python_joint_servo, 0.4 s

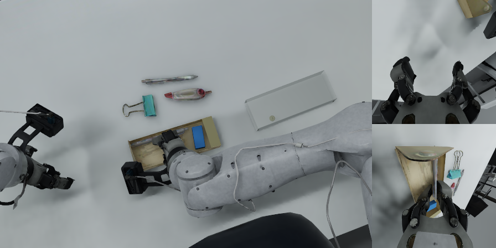R joints -20 -69 -16 -96 -65 10 65, 417 0 25, 57 14 -81, 82 -5 57, 10. L joints 8 -35 -1 -89 2 -18 -68, 422 248 127, -3 -25 -97, -76 -63 18, 95. Camera 196 28 1259, 19 -7 -98, -35 -94 0
right.servo_j([-0.355, -1.212, -0.271, -1.672, -1.135, 0.178, 1.129])
right.gripper.move(0.010)
left.servo_j([0.145, -0.618, -0.018, -1.558, 0.033, -0.310, -1.193])
left.gripper.move(0.095)

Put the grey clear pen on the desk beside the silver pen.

right.servo_j([-0.383, -1.215, -0.256, -1.636, -1.162, 0.159, 1.102])
right.gripper.move(0.011)
left.gripper.move(0.096)
